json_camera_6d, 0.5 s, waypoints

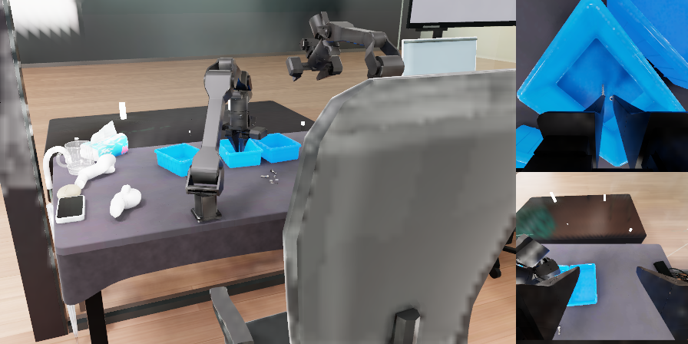R 164 -317 1552, -28 37 89, 93 -11 34, 85. L -64 -72 1576, 0 92 38, 89 17 -42, 12. Camera 521, 0 -94 -35
{"right": {"position": [0.164, -0.317, 1.552], "rotation": [-0.224, -0.921, 0.318, 0.934, -0.109, 0.340], "gripper": 0.085}, "left": {"position": [-0.064, -0.072, 1.576], "rotation": [0.455, -0.342, 0.822, 0.890, 0.174, -0.421], "gripper": 0.012}}

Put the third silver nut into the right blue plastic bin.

{"right": {"position": [0.164, -0.317, 1.551], "rotation": [-0.224, -0.921, 0.318, 0.934, -0.110, 0.340], "gripper": 0.085}, "left": {"position": [-0.057, -0.083, 1.548], "rotation": [0.452, -0.413, 0.791, 0.892, 0.193, -0.409], "gripper": 0.012}}
